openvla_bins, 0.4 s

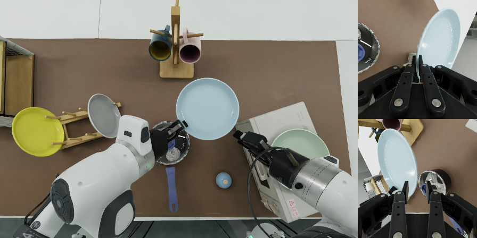R 168 53 527, -52 -38 77, 52 57 64, 33. L 12 20 563, 57 -32 76, 58 -50 -65, 7. Camera 864, 1 -12 -99

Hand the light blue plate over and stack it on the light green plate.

124 121 136 129 129 127 98 128 128 128 128 128 128 0
